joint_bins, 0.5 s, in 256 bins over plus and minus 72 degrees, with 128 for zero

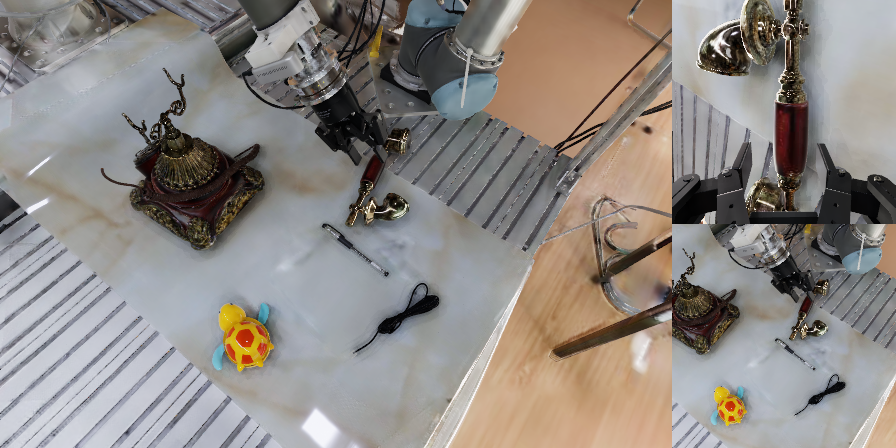R joints -36 -102 125 -84 -69 -56, 300 66 53, -16 55 -82, 23 -79 -57, 54. Camera 732 300 656, -40 -28 -87, -62 78 3

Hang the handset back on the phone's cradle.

131 128 134 121 130 131 158
